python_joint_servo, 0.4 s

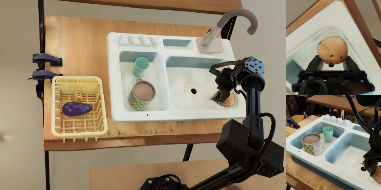R joints -35 7 12 1 68 -88, 265 -187 90, -1 2 -100, -79 61 2, 40. Camera 11 253 757, 35 -29 -89, -15 -96 25
arm.servo_j([-0.606, 0.117, 0.213, 0.015, 1.195, -1.534])
arm.gripper.move(0.040)

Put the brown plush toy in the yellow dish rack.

arm.servo_j([-0.593, 0.087, 0.167, 0.007, 1.279, -1.617])
arm.gripper.move(0.038)
